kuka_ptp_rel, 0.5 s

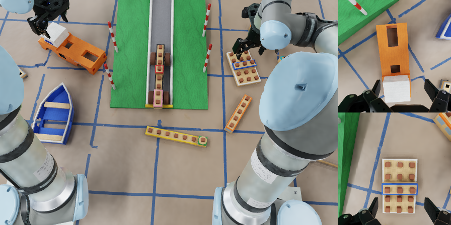R joints 82 -70 102 -123 -91 -24, 592 -329 91, 0 0 -100, 26 -97 0, 87. L joints -77 -108 -94 -66 91 134, 616 384 160, 1 2 -100, -85 52 0, 87. Camera -4 -44 900, 39 1 -92, 5 -100 1

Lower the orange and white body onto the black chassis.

R: GRIP(87.3)
L: PTP_REL {A1 0.86, A2 -2.33, A3 1.78, A4 0.22, A5 -0.30, A6 -1.25}
L: GRIP(87.6)
